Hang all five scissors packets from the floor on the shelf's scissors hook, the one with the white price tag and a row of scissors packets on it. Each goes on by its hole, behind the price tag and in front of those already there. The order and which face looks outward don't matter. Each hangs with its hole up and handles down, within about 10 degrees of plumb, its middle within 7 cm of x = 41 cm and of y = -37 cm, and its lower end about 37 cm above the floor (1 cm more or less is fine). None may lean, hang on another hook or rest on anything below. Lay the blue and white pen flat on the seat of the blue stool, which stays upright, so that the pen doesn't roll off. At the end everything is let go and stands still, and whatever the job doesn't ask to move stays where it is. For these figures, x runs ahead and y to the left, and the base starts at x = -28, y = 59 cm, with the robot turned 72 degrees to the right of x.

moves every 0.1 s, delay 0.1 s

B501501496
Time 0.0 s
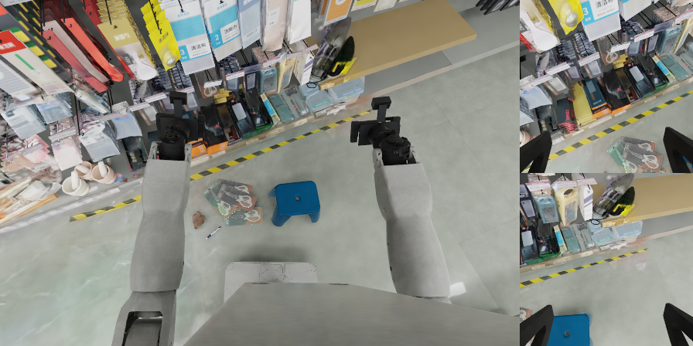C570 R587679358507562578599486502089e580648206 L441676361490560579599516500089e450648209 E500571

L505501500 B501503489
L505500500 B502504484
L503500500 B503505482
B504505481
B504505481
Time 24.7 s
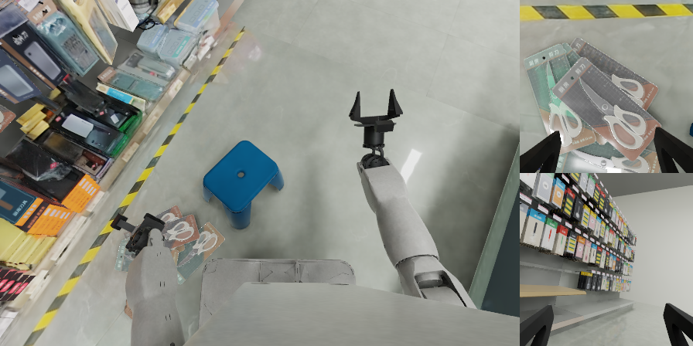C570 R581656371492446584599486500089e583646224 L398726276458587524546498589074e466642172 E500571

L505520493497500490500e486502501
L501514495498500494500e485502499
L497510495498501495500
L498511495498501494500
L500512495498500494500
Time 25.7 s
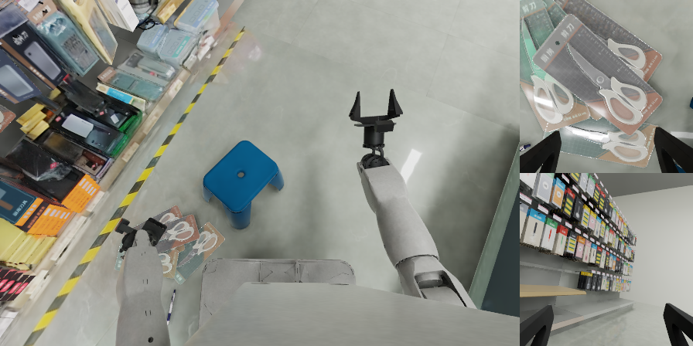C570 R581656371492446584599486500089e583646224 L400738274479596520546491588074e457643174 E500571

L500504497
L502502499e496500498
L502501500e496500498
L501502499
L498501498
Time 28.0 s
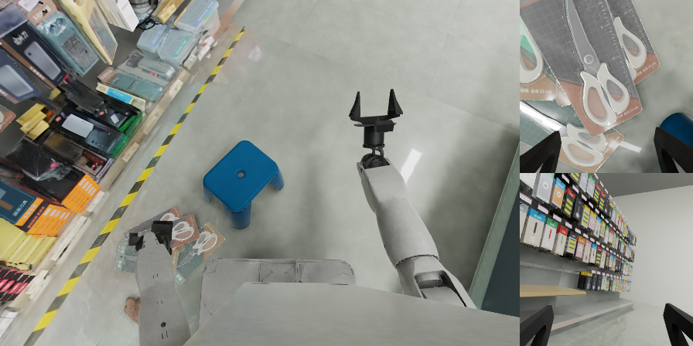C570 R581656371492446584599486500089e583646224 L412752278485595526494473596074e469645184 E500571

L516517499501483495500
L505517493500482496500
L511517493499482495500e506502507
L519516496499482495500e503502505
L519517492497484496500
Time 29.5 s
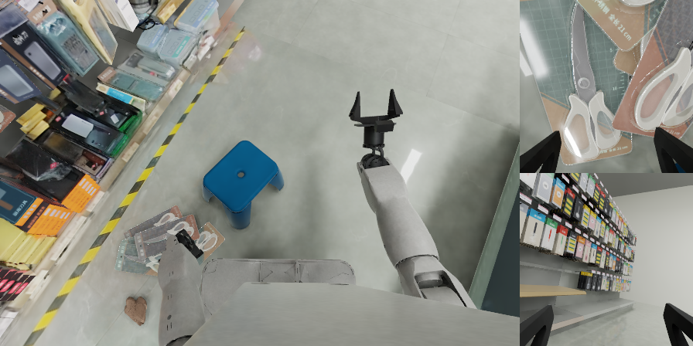C570 R581656371492446584599486500089e583646224 L426768266488599507435487575074e470646187 E500571

L505505496499495499500e488501495
L501504497499497500500
L495503496499497501500
L499502497
Le496501498
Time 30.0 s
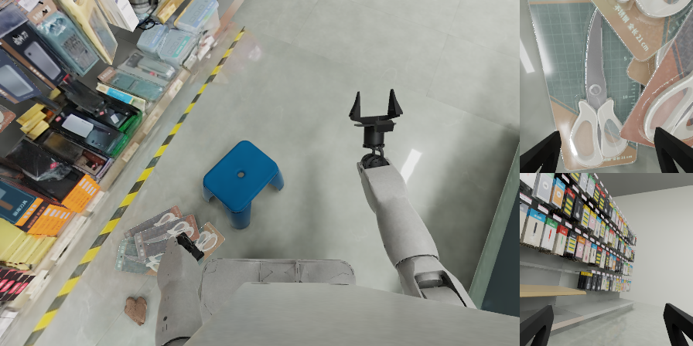C570 R581656371492446584599486500089e583646224 L427770264489599504430489571074e467646187 E500571

Le496501498
L498501499
hold
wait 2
L501506499
L501510500499499498500
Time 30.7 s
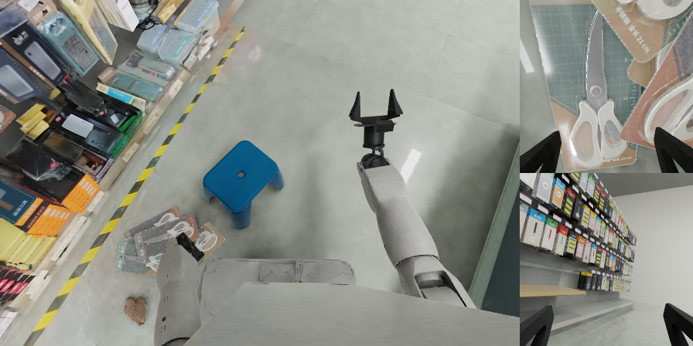C570 R581656371492446584599486500089e583646224 L427770264488599504430489571074e466646187 E500571

L502518501498499496500
L501523505498499495500e481506520
L500514510500499496500e481504514
L494512508500500498500
L494513505500499498500
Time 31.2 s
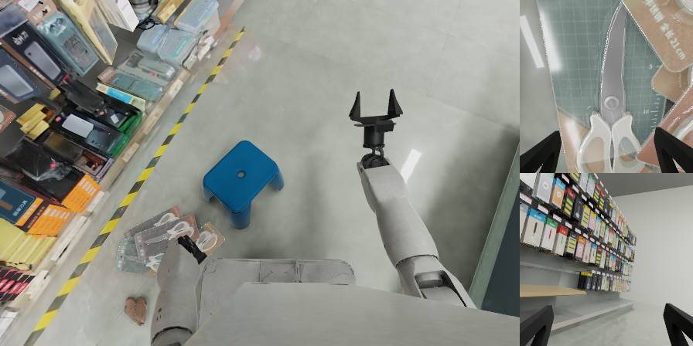C570 R581656371492446584599486500089e583646224 L428778262494600500428496569074e461647192 E500571

L502517502499499496500
L502510506
L501507507500500498500
L501507505e493502510
L501508506
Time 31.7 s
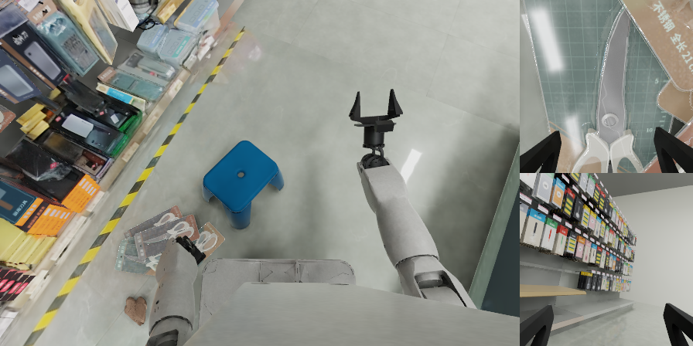C570 R581656371492446584599486500089e583646224 L428784262498600498427500568074e459648197 E500571

L497506505
L499506505
L500507506
L500507505
L500504505
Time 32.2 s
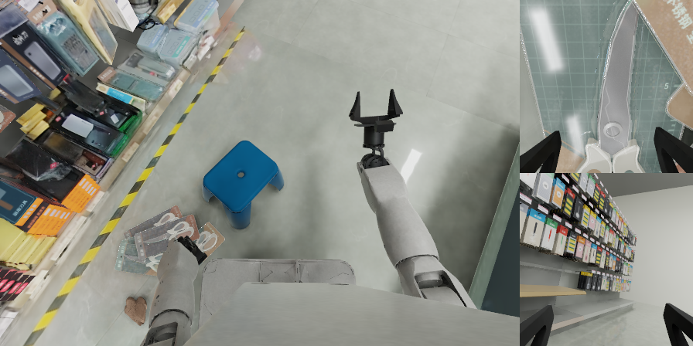C570 R581656371492446584599486500089e583646224 L428787262498600498427500568074e458648201 E500571

L499501506
L499500505
L499500504
L500500504
L500500502
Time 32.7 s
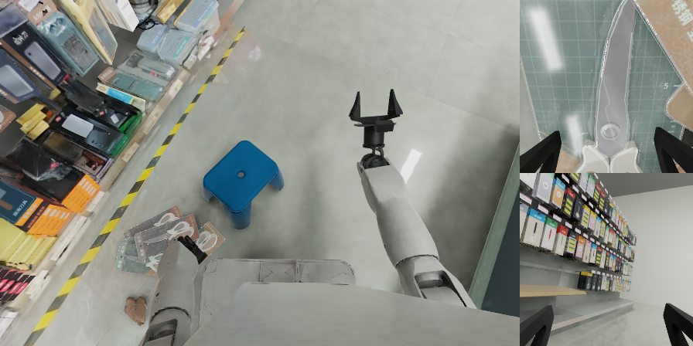C570 R581656371492446584599486500089e583646224 L428788262498600498427500568074e457648202 E500571

hold
hold
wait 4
L500501500500500499462
L500501500500500499462
L499501500500500500476
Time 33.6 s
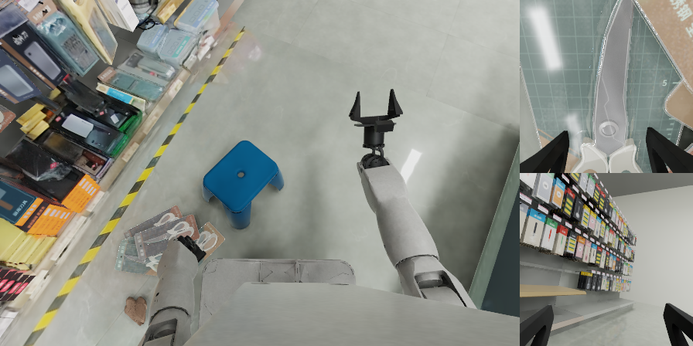C570 R581656371492446584599486500089e583646224 L428788263499600499427500569056e457648202 E500571

L500501500500500500487
L500501500499500500487
L500501500499500500487
L500497501
L500493501
L500486500
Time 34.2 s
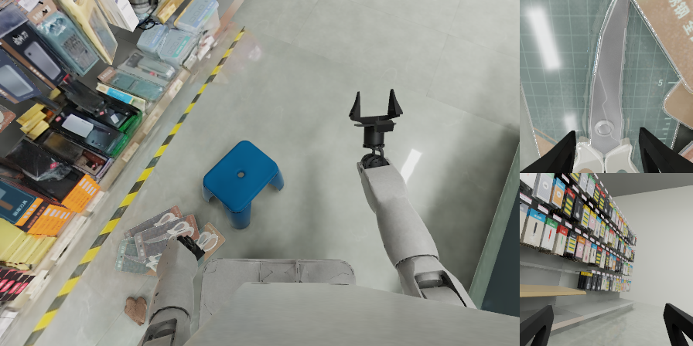C570 R581656371492446584599486500089e583646224 L428787263500600499427501569050e457648201 E500571

L499481500
L499478498
L499477498
L500486499
L499495499
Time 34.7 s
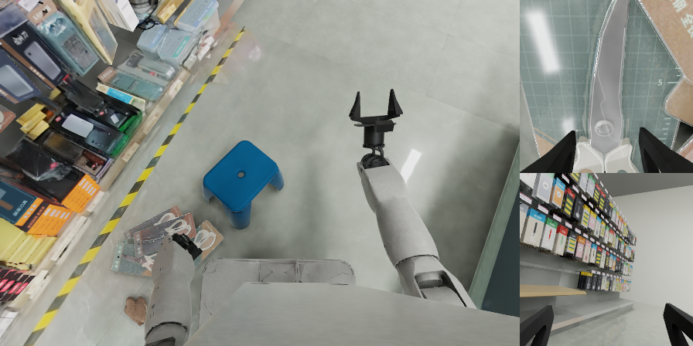C570 R581656371492446584599486500089e583646224 L427777264500600499427501568050e458647193 E500571

hold
hold
hold
hold
hold
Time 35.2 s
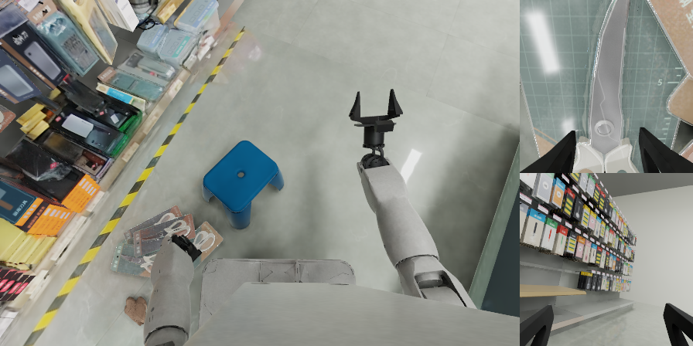C570 R581656371492446584599486500089e583646224 L427777262500600498427501568050e458647191 E500571

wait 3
L499499501501501501490
L498497503501503502490
L496492506502507505490
L494487507503509507490
L489482509503512510490e484497481
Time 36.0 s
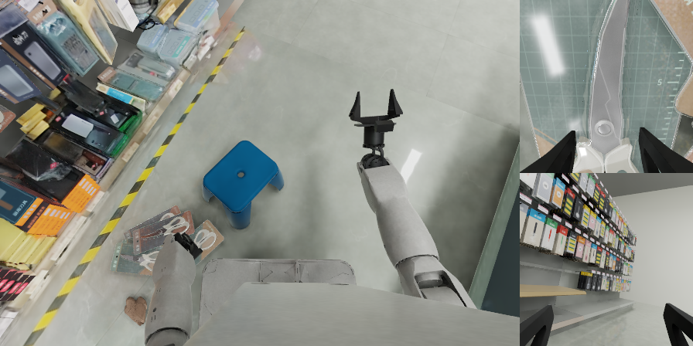C570 R581656371492446584599486500089e583646224 L428774265496600500432497573050e458647189 E500571

L484480509503514511490e480496480
L476477509503515513490
L476475510503514513490
L480474511502514512490
L482474511501514511490
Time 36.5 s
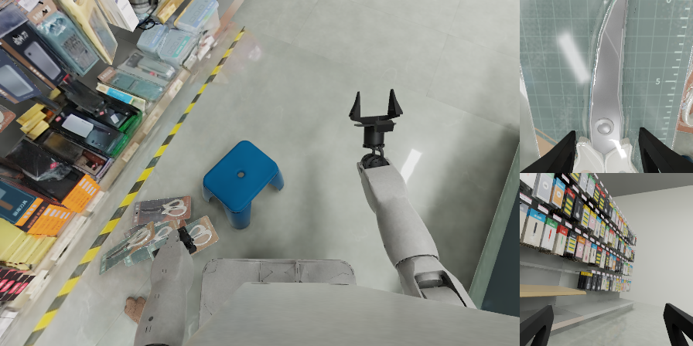C570 R581656371492446584599486500089e583646224 L421762271477597509454480586050e450644181 E500571

L480473511501514512490
L476472511500513513490
L474470512499513513490
L474469514500513513490
L472466516500513514490
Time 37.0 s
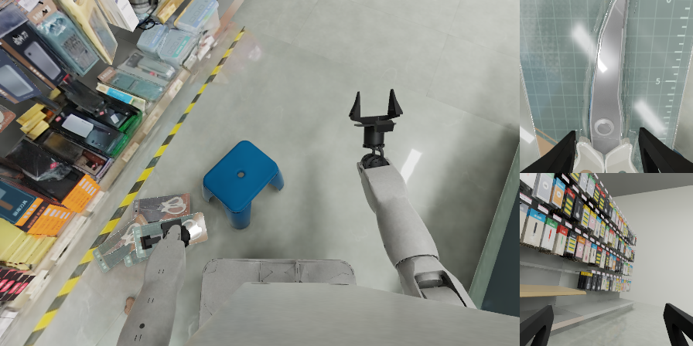C570 R581656371492446584599486500089e583646224 L413748279460590518481473594050e439642177 E500571

L471466515499512514490
L469464515498512514490
L468463517498512515490
L467461518498512516490e477493501
L466460518498511515490e482494501
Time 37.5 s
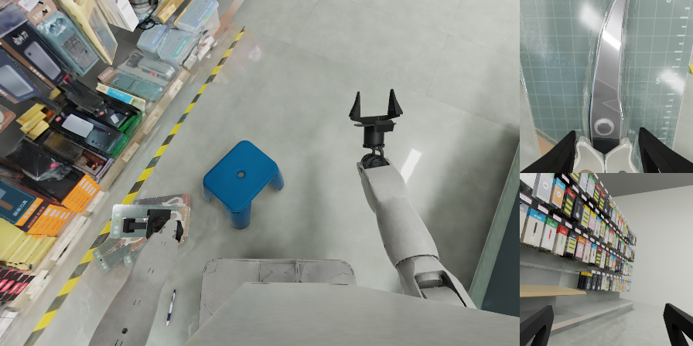C570 R581656371492446584599486500089e583646224 L398727289442576528512474596050e424637176 E500571

L466459518497509515490
L469460517496509515490
L465458519496510516490e501502500
L463456520497509516490
L466458517497506514490
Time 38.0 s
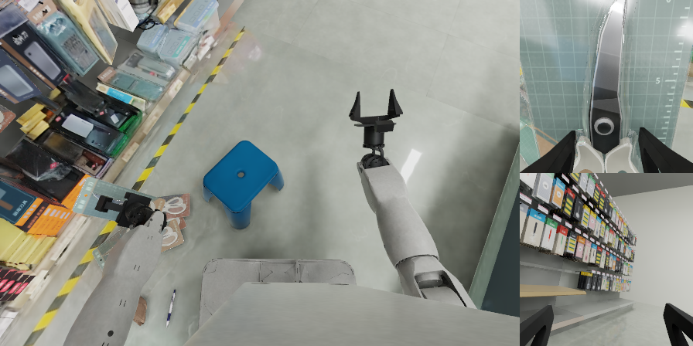C570 R581656371492446584599486500089e583646224 L378703298427558535533484593050e419635177 E500571

L477465515495507512490e513507503
L468462518497505513490e509507508
L466462522499503513490
L465466527499503510490
L460466531499503509490e499508525
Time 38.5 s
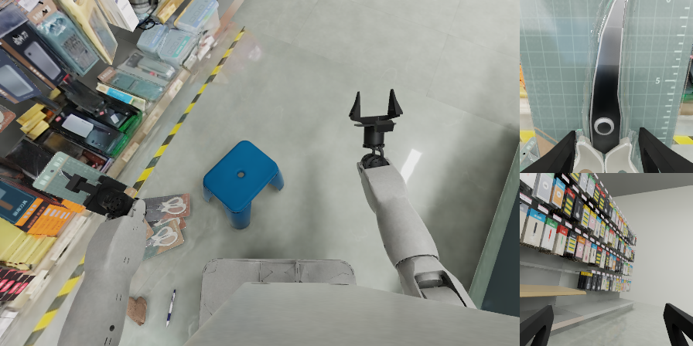C570 R581656371492446584599486500089e583646224 L367686307420545540544497590050e422638181 E500571

L460472528500501507490e512513527
L467480524502498504490
L481493524501500501490
L487497515e516510519
L480492514500499502490e520512522
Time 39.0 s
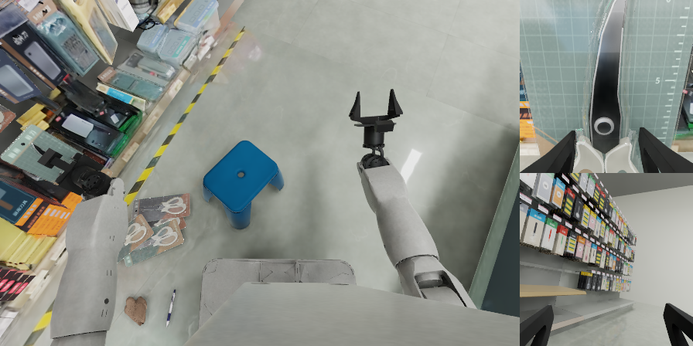C570 R581656371492446584599486500089e583646224 L353676318418538542546500589050e421640191 E500571

L474486516502498502490e516510527
L477490524502500501490
L486495516
L478491514500499502490e504504523
L471489516501499503490e504504528
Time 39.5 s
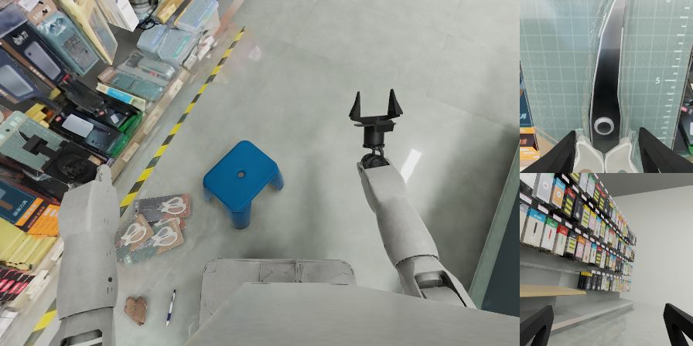C570 R581656371492446584599486500089e583646224 L342670326416534543546500589050e424642202 E500571

L469490519502498502490
L473494521
L469494520501500502490
L467492517501499503490e492497527
L464491515502499503490e492496529
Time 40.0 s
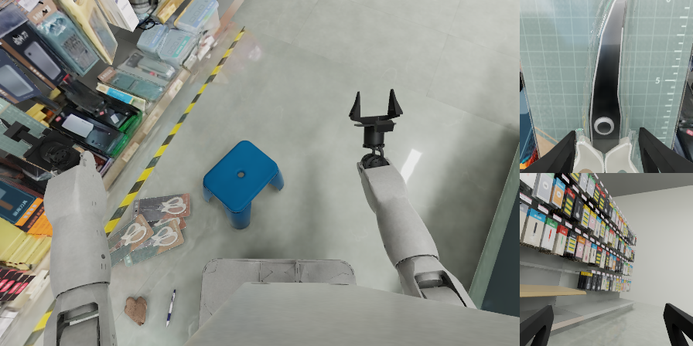C570 R581656371492446584599486500089e583646224 L330669334415531543545501589050e422642213 E500571

L466494517
L472498516501500501490
L474489512
L477481510
L481475508
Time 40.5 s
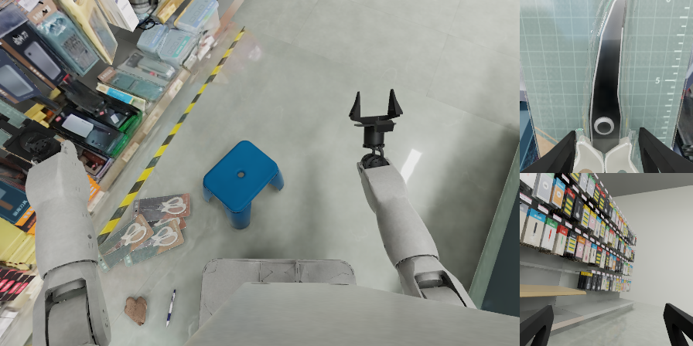C570 R581656371492446584599486500089e583646224 L317666341415529543545500589050e417639223 E500571

L486472506
L489481505
L490492504
L491499502
L492502502
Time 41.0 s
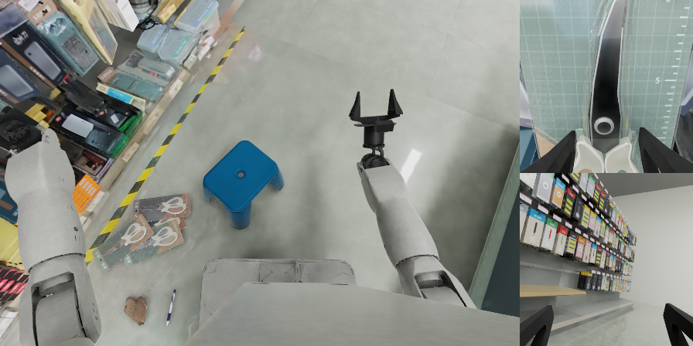C570 R581656371492446584599486500089e583646224 L312656343414528543545500589050e413637226 E500571

L492505502
L492504504
L492501503
L494499502
L497499501
